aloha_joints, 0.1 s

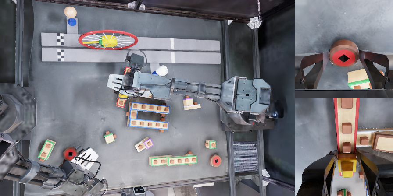R joints -10 40 -24 0 73 95, 80 58 38, -1 0 -100, -25 -97 1, 31. L joints -38 12 34 2 58 8, -156 250 19, 18 17 -97, -68 74 0, 51. Camera -4 197 870, 7 -27 -96, -2 -96 27
[-0.661, 0.205, 0.592, 0.038, 1.010, 0.134, 0.80, -0.173, 0.703, -0.421, -0.002, 1.269, 1.653, 0.48]

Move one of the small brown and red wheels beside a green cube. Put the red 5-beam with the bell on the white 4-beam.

[-0.655, 0.214, 0.595, 0.039, 1.009, 0.130, 0.16, -0.174, 0.718, -0.410, 0.002, 1.263, 1.651, 0.00]
